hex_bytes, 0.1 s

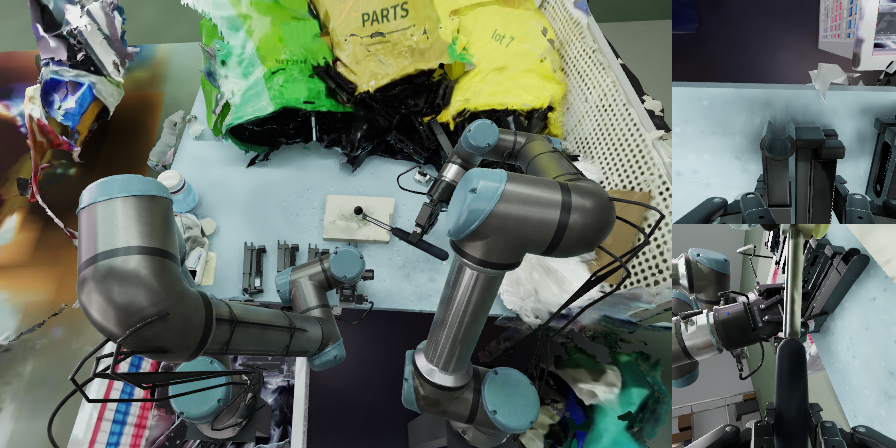R 203 890 506, -53 40 -75, 31 91 26, 29. L 26 1017 457, 2 94 33, -100 0 4, 52. Camera 1038, 0 85 53, 100 0 0

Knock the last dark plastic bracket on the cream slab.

800800800800800800FEB800800800800800800DB7
